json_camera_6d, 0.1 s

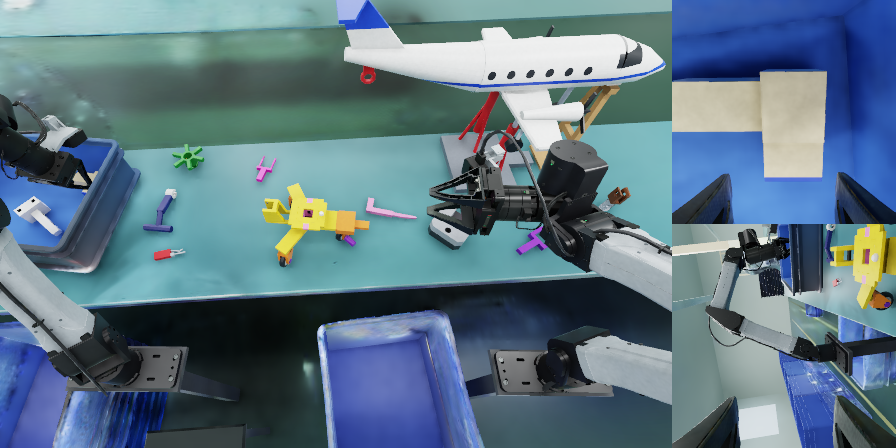R 166 -37 571, -98 -4 17, 12 56 82, 48. L -581 -93 783, 12 33 93, 97 16 -18, 52. Camera 714, -1 -49 -87
{"right": {"position": [0.166, -0.037, 0.571], "rotation": [0.128, -0.829, 0.544, 0.118, 0.557, 0.822], "gripper": 0.048}, "left": {"position": [-0.581, -0.093, 0.783], "rotation": [0.211, -0.929, 0.304, 0.970, 0.160, -0.184], "gripper": 0.052}}

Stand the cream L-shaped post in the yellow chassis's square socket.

{"right": {"position": [0.165, -0.037, 0.571], "rotation": [0.127, -0.830, 0.542, 0.118, 0.556, 0.823], "gripper": 0.049}, "left": {"position": [-0.573, -0.080, 0.798], "rotation": [0.215, -0.926, 0.312, 0.968, 0.158, -0.196], "gripper": 0.051}}
